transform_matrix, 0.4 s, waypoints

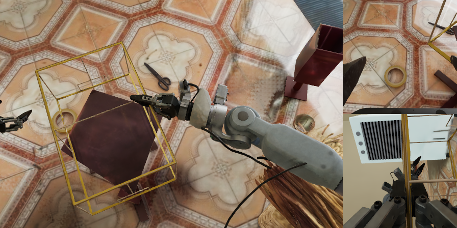R 493 86 475, 33 94 0, 0 0 -100, 5. L 543 439 386, 75 -34 -57, -39 -92 3, 101. Camera 103 17 1198, 42 -3 -91, -8 -100 0
right matrix: 0.943 -0.004 0.334 0.493 -0.334 0.001 0.943 0.086 -0.004 -1.000 0.000 0.475; gripper: 0.005
left matrix: 0.533 -0.389 0.751 0.543 -0.198 -0.921 -0.337 0.439 0.822 0.031 -0.568 0.386; gripper: 0.101

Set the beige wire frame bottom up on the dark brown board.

right matrix: 0.940 -0.005 0.341 0.495 -0.341 -0.007 0.940 0.085 -0.003 -1.000 -0.009 0.460; gripper: 0.000
